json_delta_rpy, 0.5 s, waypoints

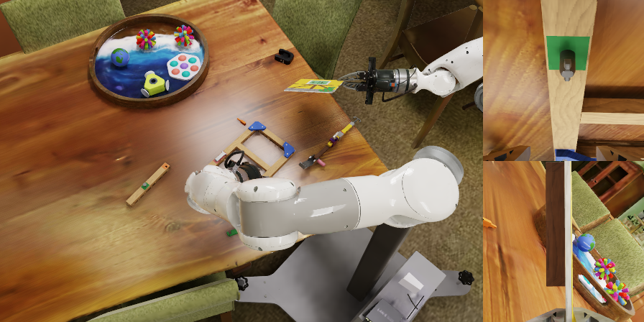R 404 -191 130, 75 66 -7, 46 -45 77, 3. L 375 197 64, 3 -71 -71, 100 5 0, 32. Camera -33 693 1204, 36 -36 -86, -71 -70 0

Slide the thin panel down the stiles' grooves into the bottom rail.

{"right": {"position": {"x": -13.3, "y": 33.6, "z": 51.0}, "rotation": {"roll": 23.7, "pitch": 21.9, "yaw": 6.3}, "grip": 0.00}, "left": {"position": {"x": 0.1, "y": -0.1, "z": -0.2}}}
